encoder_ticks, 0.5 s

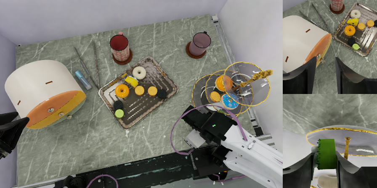R joints 35 66 37 -72 22 -86, 146 -320 83, 6 -41 -91, 85 50 -17, 33. L joints 25 63 91 -69 51 35, 251 294 375, 76 -49 -42, -54 -84 0, 34. Camera 148 3 761, 25 -5 -97, -20 -98 0
2445,2803,2466,1231,2293,1073,33,2337,2765,3082,1263,2628,2442,34

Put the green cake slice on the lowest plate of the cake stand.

2381,2848,2410,1358,2351,956,26,2337,2765,3082,1263,2628,2442,35
